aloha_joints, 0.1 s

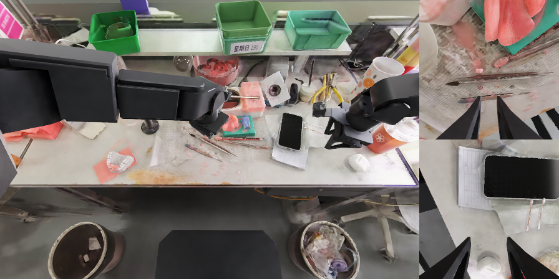R joints -66 61 94 -97 -59 32 53, 477 -294 96, 5 15 -99, 96 -27 0, 44. L joints 68 -18 -102 91 84 41 -66, 519 39 60, -1 -1 -100, -58 -81 1, 19. Torso joints 36. Base. Camera 218 25 538, 51 2 -86, 1 -100 -2
[1.182, -0.319, -1.789, 1.594, 1.471, 0.709, -1.145, 0.19, -1.153, 1.072, 1.645, -1.688, -1.024, 0.561, 0.921, 0.44, 0.036, 0.000, 0.000, 0.000]

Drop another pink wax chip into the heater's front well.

[1.161, -0.334, -1.799, 1.622, 1.464, 0.723, -1.132, 0.19, -1.153, 1.072, 1.645, -1.688, -1.024, 0.561, 0.921, 0.45, 0.036, 0.000, 0.000, 0.000]
